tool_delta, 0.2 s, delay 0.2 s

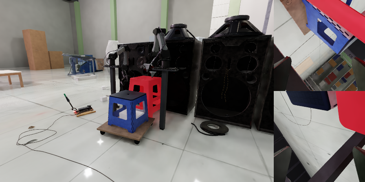R 129 171 1400, -53 73 -44, 59 69 43, 87. L -134 321 1673, 33 70 -64, 65 -66 -38, 86. Camera 684, 0 24 97, 100 0 0

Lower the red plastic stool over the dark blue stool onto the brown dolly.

R472513483509510528500 L471567493489491504501
